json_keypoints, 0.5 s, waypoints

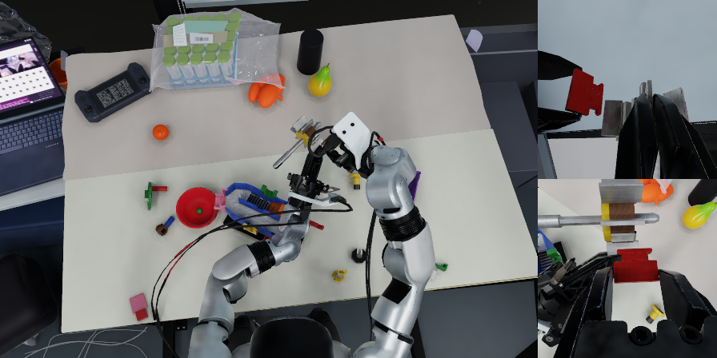R 413 -99 290, 56 42 -71, 67 -74 10, 32. L 430 -70 235, 88 -33 35, 46 37 -81, 3. Camera 64 33 1021, 36 0 -93, -1 -100 -1
{"right": {"points": [345.7, -149.2, 374.9, 395.9, -79.6, 287.1, 430.7, -117.9, 292.1]}, "left": {"points": [324.3, -30.5, 192.3, 434.9, -65.2, 225.5, 424.1, -73.9, 244.3]}}

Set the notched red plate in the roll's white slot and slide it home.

{"right": {"points": [345.7, -149.2, 375.0, 406.6, -91.4, 288.7, 420.0, -106.2, 290.6]}, "left": {"points": [325.0, -33.2, 201.9, 433.0, -70.6, 239.8, 423.1, -78.0, 255.5]}}
